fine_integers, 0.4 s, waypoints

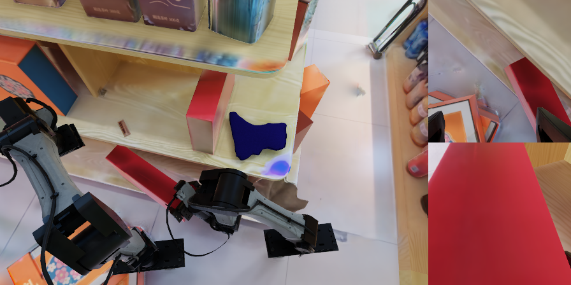R 204 151 173, 58 70 -42, 75 -66 -4, 95. L 291 424 452, 41 19 -89, 42 -91 0, 70. Camera -89 25 1103, 47 -3 -88, -10 -100 -2
20360,15088,17339,-21097,-9289,-13262,9532,29099,42363,45240,-28892,-6397,-6938,7027

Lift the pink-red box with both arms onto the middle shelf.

20927,16294,17201,-20857,-9507,-13564,9640,29108,42352,45249,-28900,-6386,-6938,6964
